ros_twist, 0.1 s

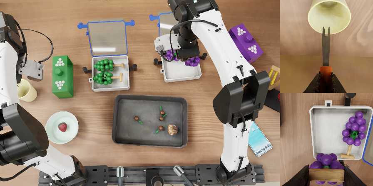R 398 -113 167, 0 -4 -100, 100 10 -1, 36. L 318 466 192, -6 55 -83, -100 -8 2, 15. Camera 28 34 902, 30 0 -95, -2 -100 -1

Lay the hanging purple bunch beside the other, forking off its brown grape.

right_twist: {linear: {x: 0.000, y: 0.000, z: 0.000}, angular: {x: 0.00, y: 0.00, z: 0.00}}
right_gripper: {position: 0.034}
left_twist: {linear: {x: 0.000, y: 0.000, z: 0.000}, angular: {x: 0.00, y: 0.00, z: 0.00}}
left_gripper: {position: 0.000}
